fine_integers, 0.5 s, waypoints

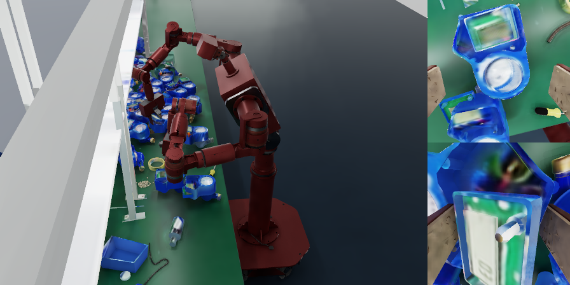R 575 -289 124, -11 -10 -99, 74 65 -15, 55. L 490 196 209, 13 -4 -99, -26 -97 1, 74. Base. Head 0 65. Camera 416 1684 1301, -7 -82 -56, -100 9 0
57524,-28943,12393,-12662,-27984,2189,5490,49002,19590,20934,30832,-4086,2099,7376,0,0,0,-10,11328

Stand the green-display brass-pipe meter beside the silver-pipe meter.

53951,-29638,12393,-15112,-26557,2191,1430,49072,19552,20913,30833,-4088,2098,7382,0,0,5,5,11324
